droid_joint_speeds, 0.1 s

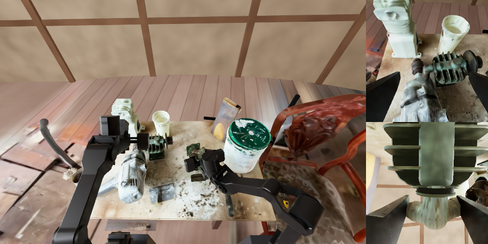R joints 42 101 47 29 21 -171, 391 -12 118, 87 30 -40, -33 94 -1, 56. L joints 0 71 73 -44 0 0, 356 282 274, 74 0 -67, 1 -100 1, 86. Camera -69 48 829, 68 2 -73, 1 -100 -2

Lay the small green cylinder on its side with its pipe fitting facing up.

[-0.03, 0.03, -0.01, 0.02, -0.03, 0.00, 0.80, 0.00, 0.00, 0.00, 0.00, 0.00, 0.00, 0.00]
